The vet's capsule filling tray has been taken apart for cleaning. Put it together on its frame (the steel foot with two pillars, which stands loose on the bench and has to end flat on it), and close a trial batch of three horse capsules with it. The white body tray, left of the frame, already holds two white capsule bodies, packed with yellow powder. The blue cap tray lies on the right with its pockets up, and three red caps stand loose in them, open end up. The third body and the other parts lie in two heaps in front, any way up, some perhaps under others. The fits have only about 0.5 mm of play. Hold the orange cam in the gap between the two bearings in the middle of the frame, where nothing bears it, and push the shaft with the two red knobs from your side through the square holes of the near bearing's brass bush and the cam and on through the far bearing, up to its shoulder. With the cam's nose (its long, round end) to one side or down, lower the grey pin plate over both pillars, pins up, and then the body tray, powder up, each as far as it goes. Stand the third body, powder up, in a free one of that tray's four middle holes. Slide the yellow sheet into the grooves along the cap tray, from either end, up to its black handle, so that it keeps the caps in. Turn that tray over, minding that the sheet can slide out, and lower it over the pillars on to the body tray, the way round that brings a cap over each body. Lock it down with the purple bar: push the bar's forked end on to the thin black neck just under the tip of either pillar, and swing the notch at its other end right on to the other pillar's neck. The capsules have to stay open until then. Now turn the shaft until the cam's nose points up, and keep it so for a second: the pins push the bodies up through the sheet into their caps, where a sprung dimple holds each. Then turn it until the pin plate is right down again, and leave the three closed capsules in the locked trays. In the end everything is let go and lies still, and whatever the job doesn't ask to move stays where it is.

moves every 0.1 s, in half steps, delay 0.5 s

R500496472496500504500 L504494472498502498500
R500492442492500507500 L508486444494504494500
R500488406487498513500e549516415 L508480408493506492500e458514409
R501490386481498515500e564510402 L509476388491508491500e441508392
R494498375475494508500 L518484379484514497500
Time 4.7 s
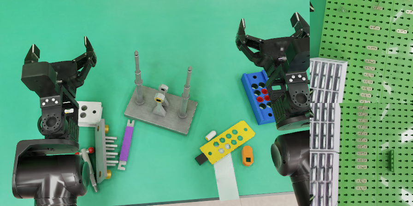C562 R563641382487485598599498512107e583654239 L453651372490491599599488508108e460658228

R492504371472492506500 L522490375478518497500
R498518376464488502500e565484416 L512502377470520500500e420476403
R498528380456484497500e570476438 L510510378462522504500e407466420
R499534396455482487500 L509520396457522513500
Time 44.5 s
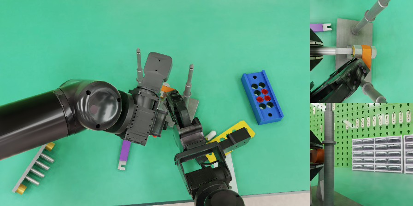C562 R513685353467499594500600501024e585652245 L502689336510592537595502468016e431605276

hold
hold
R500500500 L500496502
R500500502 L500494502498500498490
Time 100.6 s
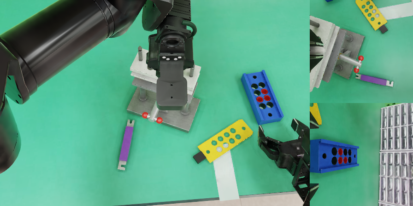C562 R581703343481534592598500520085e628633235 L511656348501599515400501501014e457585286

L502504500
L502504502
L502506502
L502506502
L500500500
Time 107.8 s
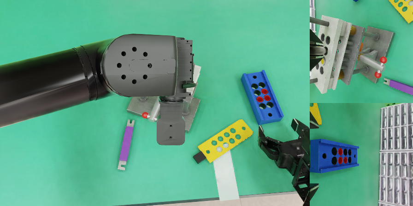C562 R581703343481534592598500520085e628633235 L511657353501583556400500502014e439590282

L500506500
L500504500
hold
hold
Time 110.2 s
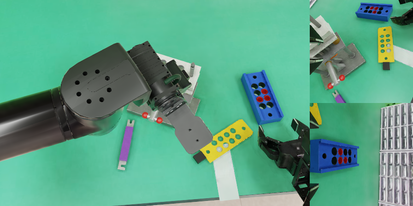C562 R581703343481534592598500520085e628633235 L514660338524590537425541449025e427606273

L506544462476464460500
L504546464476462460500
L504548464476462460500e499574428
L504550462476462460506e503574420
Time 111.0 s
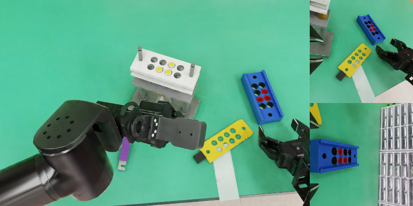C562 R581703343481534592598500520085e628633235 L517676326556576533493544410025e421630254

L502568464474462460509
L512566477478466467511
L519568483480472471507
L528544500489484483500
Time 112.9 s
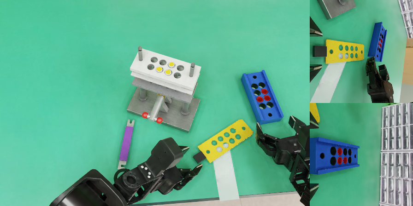C562 R579706348480534592598500521085e624635238 L529705319572551548556500417046e439655226

R500496502500500500460 L504498500500500500466
R502498502500500500460 L504498498500500498480
R502498502500500500460 L504498498500500498480
R502498502500500500460 L502500498500500500480
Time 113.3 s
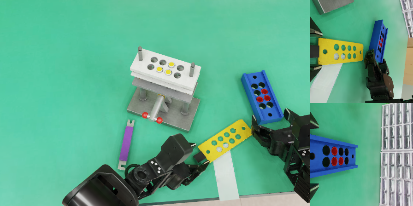C562 R578708353481535592598500521075e621637241 L533708322571552548556500417036e443655229

R502484500 L502486498
R502472500 L502472498
R502448502 L500450500
R502432504 L496438502
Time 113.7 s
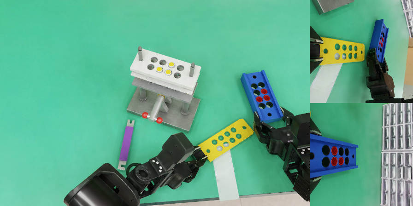C562 R578707353480535592598500521062e621637241 L533707322571551548556500417022e443655229

R504450506 L498456504
R504478506 L500480504
R502496502 L498498502
R500496502 L498498502
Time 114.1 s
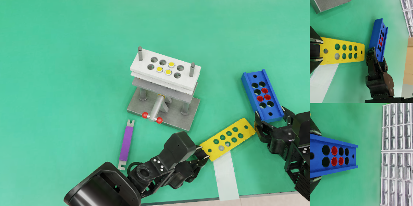C562 R578702352481536591598501521062e624634241 L533701321571552547556499417022e442655229

R500496502 L498498502
R500496502 L498498502
R500496502 L500496502
R500496502
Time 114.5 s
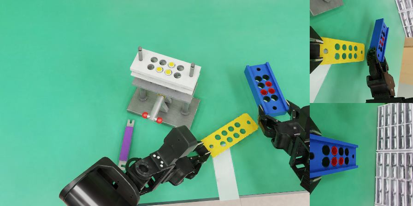C562 R578698353480535592598500521062e627631241 L533697321571552547556500417022e441655229

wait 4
R493496490504490498490 L475490486506512494490
R485492477506480496490 L450480471511522491490
R479494457504470494490 L408478466515532491490
R473494444504464492490 L392468465519542489490
R473490444506464492490 L372470494520546499490
R476490442504462492490 L371470516520548505490
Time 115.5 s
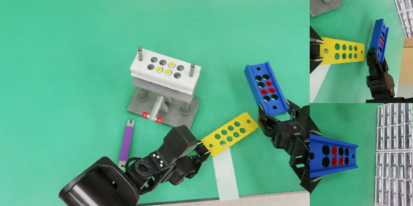C562 R577696352476533592597500525062e629630240 L531695320576547545550501414022e435652228

R476490442504462492490 L377462548521546509490
R477490444507462490490 L382464563519544513490
R473490446507462490490 L393464579517542515490
R473488446506462492490 L402466590515538517490
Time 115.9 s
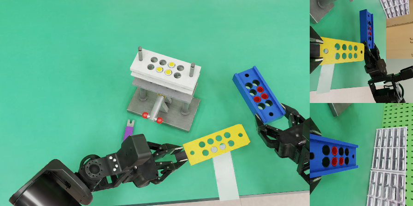C562 R572693344458530586589494545062e632627238 L513688314589538526524508403022e423646229

R473486446506462492490 L445474573511526515490
R475488448506464492490 L485478549507516510490
R475486448506464492490 L509492515504510504490
R475486446506462492490 L516498503
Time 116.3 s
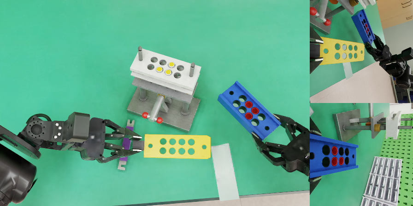C562 R566690332437529572572487568062e636622236 L490681323590543499488522403022e421638243

R477488452504466494490 L510506495
R480490461504472494490 L504506494
R488494471504480494490 L500506496
R491496479502486498490 L500506496
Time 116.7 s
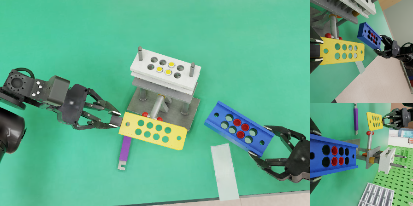C562 R559686320419530551546479586062e638619236 L483676333586550489473526407022e428632258

R495500490500492500490 L500506496
R498504496 L500506496
R498504498 L498504498
R496504496 L498504498
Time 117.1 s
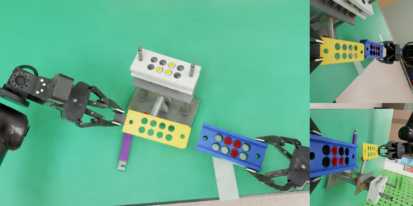C562 R556684313412531536529474592062e639617237 L484676333586550489473527408022e429632259

R496504496 L500502500
R496504496
R498502498
hold
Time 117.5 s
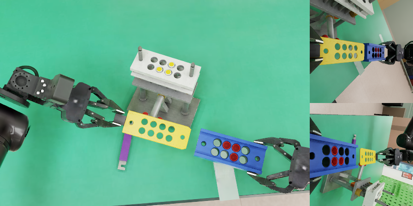C562 R556684312412531535527474593062e639617237 L484677332586550489473526407022e429632259

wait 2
L508500497
L514500493
L519500489
L517502487
L511502491
L502502496
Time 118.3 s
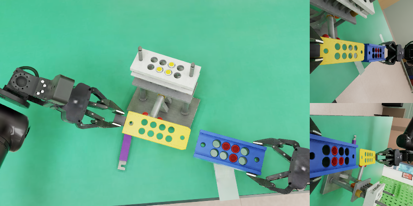C562 R555684312411532534527474593062e639617237 L485677332586550489473526407022e429632258

hold
hold
L504502498498498500490
L508502497
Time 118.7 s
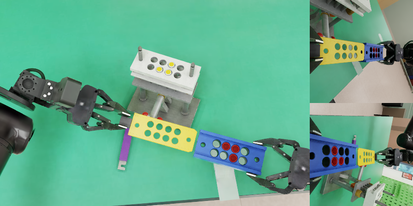C562 R555684312411531534527474593062e639617237 L488677330586550488472526408022e428633257

L514502495
L514502495
L512502495
L512500495
L514500495
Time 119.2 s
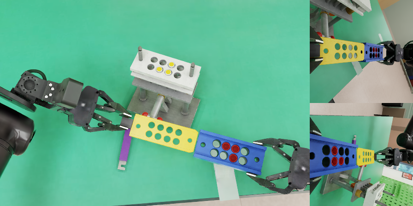C562 R555684312411531534527474593062e639617237 L489677330586550489473525407022e428633256

L514500495
L510500497
L504500498
hold
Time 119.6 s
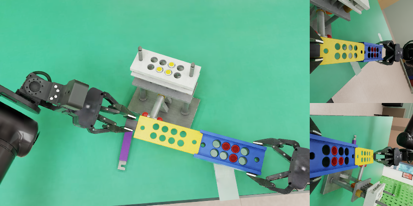C562 R555684312412532534527474593062e639617237 L491678329586550489473525407022e428634256

hold
L512502497498500498490
L524506494
L541504489
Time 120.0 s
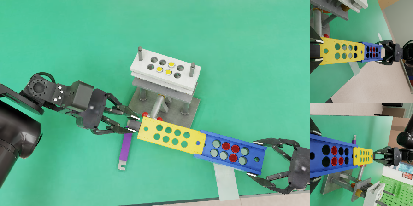C562 R555684312412532534527474593062e639617237 L493678329586550489473525407022e428635255

L549500485
L551498485
L551498485
L551498483
L551498483
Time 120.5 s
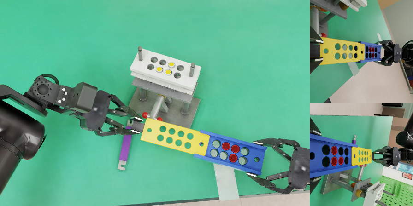C562 R555684312412531534527474593062e639617237 L497679328586550489474524407022e428635255

L551500485
L551500485
L549498485
L549498483
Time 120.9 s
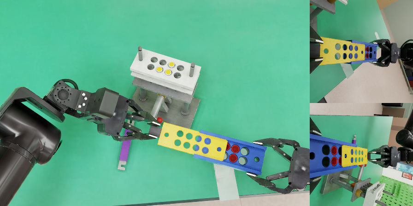C562 R555684312411531534527474593062e639617237 L507679325586550489474524407022e430637253

L543498487
L535498488
L522498493
L516498495
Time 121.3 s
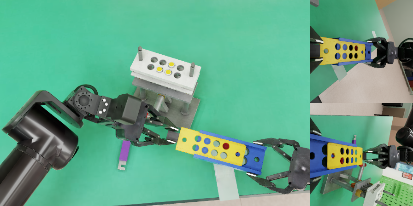C562 R555684312412532534527474593062e639617237 L518679322586550489474524407022e432639253

L510498499
L504498498
hold
hold
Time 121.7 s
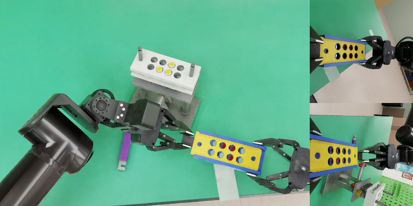C562 R555684312411531534527474593062e639617237 L523679320586549488473524407022e434640252

L502498500502502498514
L504498500502502498514
L504498502500502500513
hold
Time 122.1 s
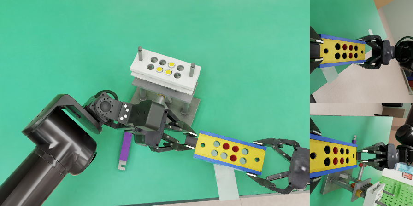C562 R555684312411531534527474593062e639617237 L524679320586549488473524407022e434640253

R512484499510500497490 L484492505
R524468498520502493490 L470484506
R542446499533502488490 L449486511511512509500
R552434497539502486490 L439492512521526517500
R558428496541502487490 L441506514526534526500
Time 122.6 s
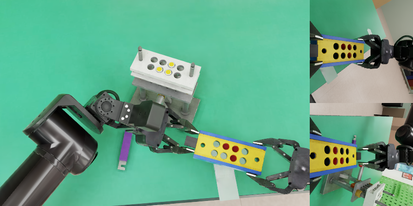C562 R555684312412531534526473593062e640615236 L525678319586549487472525407035e434640253

R558430496541502485490 L449516515530540530500
R556432496541500485490 L455518513530542530500
R554430495543500485490 L457516513530542530500
R546436501541502485490 L455516513530542530505
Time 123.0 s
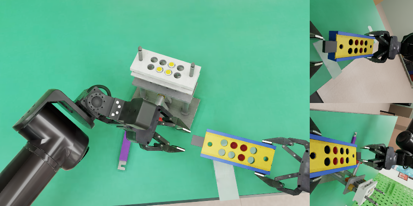C562 R561675311414529541525453585062e643609234 L517677320582555482462529412035e433637255

R538440504541502487490 L455516513530542528505
R527446510541502487490 L455516513530542528505
R519450513541502485490 L455516513528542530500
R511450515543502487490 L455514513528542530500
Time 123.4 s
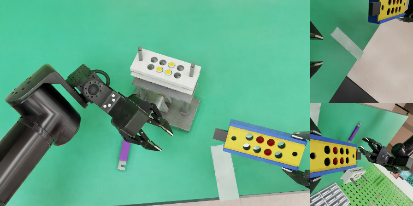C562 R571661310416524549519427566062e648597229 L507681321561575475432534435035e434630263

R507452516543502487490 L455514513530542530500
R503458518543502487490 L455514511530542530500
R499458520543502487490 L457514509530544530500
R495460522543502487490 L461526508524538526500
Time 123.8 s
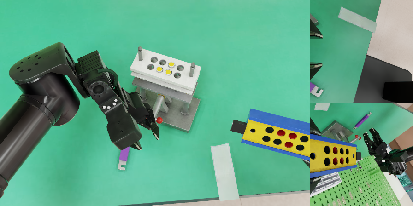C562 R577651310419517556510410542062e649588226 L498685323536591477410528467041e437624270

R493462522543502487490 L468536506521530521500
R487466523543502487490 L482540503511516511500
R482468525541500489490 L496540498502506502500
R474470526541500489490 L496526496
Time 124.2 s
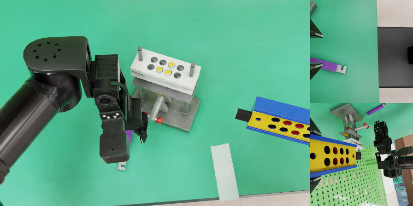C562 R577643314420507560501401513062e650584224 L489689325510599492400510501041e438620272

R472470528543502487490 L496510496
R466474528543500489490
R462476532543500489490
R460480536543502489490
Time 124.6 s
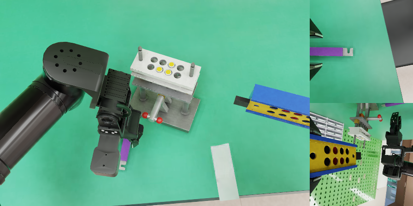C562 R574637318421497561491402483062e650586225 L485696326500600501401500515041e438620272

R460482538543502489490
R456486537543500489490
R451486541543502489490
R439492546543502489490
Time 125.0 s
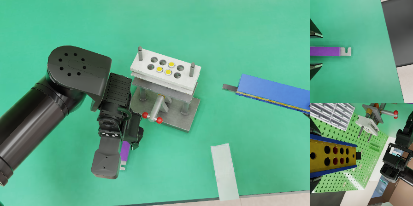C562 R568633323420487558481413455062e648592228 L485698326500600500401500515041e439621272

R431498550543502489490
R420504555543502489490e436590554
R414508555543500489490e424588559
R412508559543502493490
